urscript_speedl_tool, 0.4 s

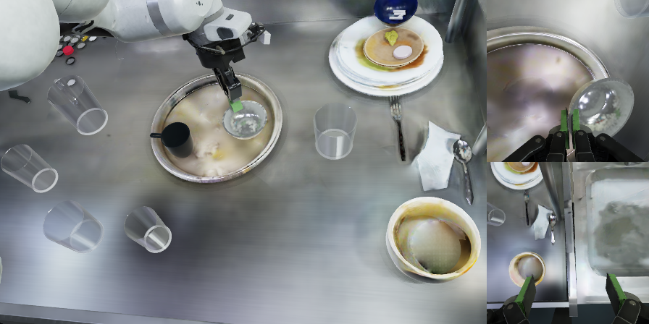R 401 317 297, 6 87 48, 99 0 -12, 87. L -121 623 631, 14 97 -21, 39 -25 -89, 7. Camera 721, -13 79 59, 99 17 0

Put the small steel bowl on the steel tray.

speedl(in_tool([0.000, 0.000, 0.000, 0.00, 0.00, 0.00]), a=5) # right
rq_move(0) # right
speedl(in_tool([0.001, 0.002, 0.000, 0.00, 0.01, -0.01]), a=5) # left
rq_move(255) # left
